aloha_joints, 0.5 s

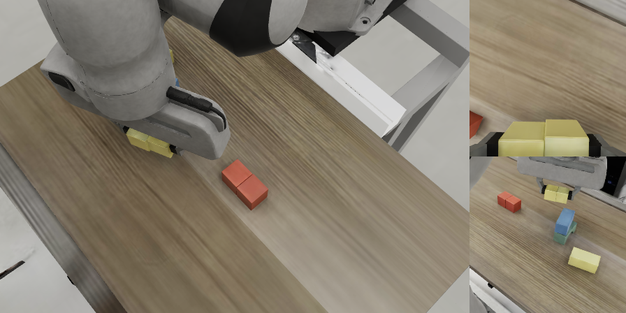R joints -2 11 8 -159 -8 168 34, 368 50 70, -2 0 -100, 41 -91 -1, 56. Camera 470 323 558, -29 -34 -90, -75 66 -1
[-0.043, 0.191, 0.144, -2.776, -0.133, 2.938, 0.588, 0.72]

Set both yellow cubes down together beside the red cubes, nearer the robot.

[0.138, 0.093, 0.155, -2.913, -0.115, 3.003, 0.995, 0.65]
